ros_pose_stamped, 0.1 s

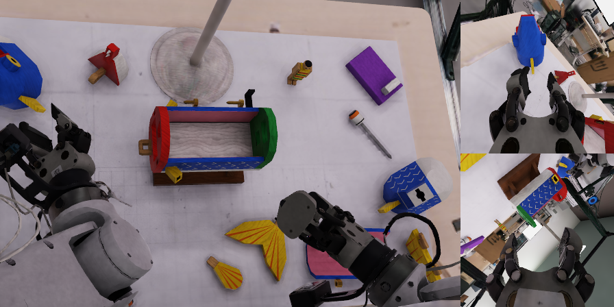R 272 -100 165, 73 57 -38, -22 72 66, 90. L 411 235 79, 87 29 -40, 48 -70 53, 33. Camera 147 199 852, 26 -28 -92, -8 -96 27
right_pose: {position: {x: 0.2717, y: -0.1000, z: 0.1650}, orientation: {x: 0.054, y: 0.829, z: 0.372, w: 0.413}}
right_gripper: {position: 0.0896}
left_pose: {position: {x: 0.4107, y: 0.2349, z: 0.0785}, orientation: {x: 0.746, y: 0.376, z: 0.544, w: 0.078}}
left_gripper: {position: 0.0332}

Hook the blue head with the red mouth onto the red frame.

right_pose: {position: {x: 0.2716, y: -0.1000, z: 0.1650}, orientation: {x: 0.054, y: 0.829, z: 0.372, w: 0.413}}
right_gripper: {position: 0.0901}
left_pose: {position: {x: 0.4111, y: 0.2404, z: 0.0737}, orientation: {x: 0.740, y: 0.408, z: 0.533, w: 0.035}}
left_gripper: {position: 0.0338}
